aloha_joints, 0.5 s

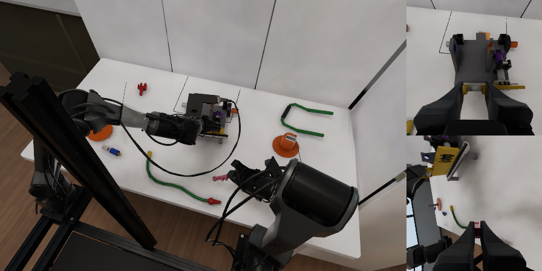R joints -16 84 -8 89 51 -76, 194 -185 98, 39 69 -61, -16 -60 -79, 9. L joints -63 119 -84 55 58 -101, 336 -28 140, 69 10 -72, 13 -99 -1, 32. Camera -159 -195 799, 55 16 -82, 29 -96 0
[-1.108, 2.076, -1.474, 0.953, 1.017, -1.759, 0.32, -0.283, 1.470, -0.145, 1.553, 0.890, -1.335, 0.09]

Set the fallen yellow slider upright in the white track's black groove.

[-1.093, 2.084, -1.457, 0.950, 0.979, -1.766, 0.00, -0.283, 1.470, -0.145, 1.553, 0.890, -1.335, 0.00]
